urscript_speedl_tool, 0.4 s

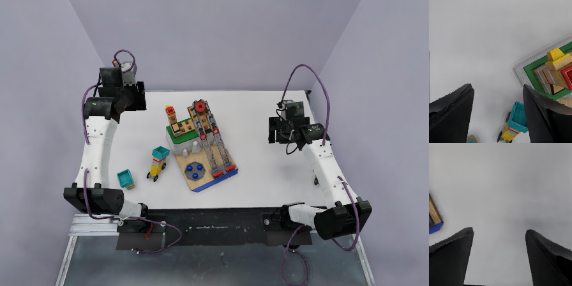R 268 734 468, -5 78 63, 100 1 7, 56. L -289 621 552, 1 60 80, 100 0 -1, 56. Camera 950, 1 86 51, 100 -1 0

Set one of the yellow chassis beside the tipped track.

speedl(in_tool([-0.062, 0.097, 0.008, -0.07, -0.16, 0.10]), a=5) # right
rq_move(98) # right
speedl(in_tool([0.000, 0.000, 0.000, 0.00, 0.00, 0.00]), a=5) # left
rq_move(98) # left
